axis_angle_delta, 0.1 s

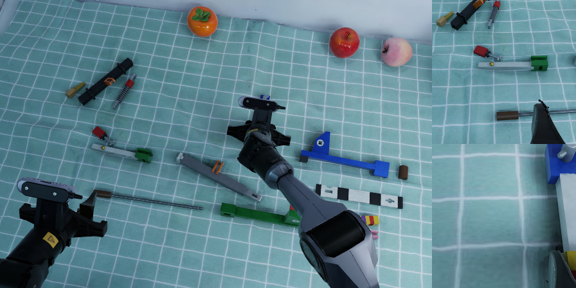R 504 -26 21, 63 -3 -78, -4 -100 0, 18. L 212 281 235, 79 -4 -61, -6 -100 -2, 37. Camera -5 3 1022, 41 6 -91, 15 -99 0

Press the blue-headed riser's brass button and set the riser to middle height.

right position: 0.0 0.0 0.0; rotation: -0.54 -0.58 0.61 0.1; gripper: 0.0
left position: 0.0 0.0 0.0; rotation: -0.06 -1.00 0.02 0.1; gripper: 3.8
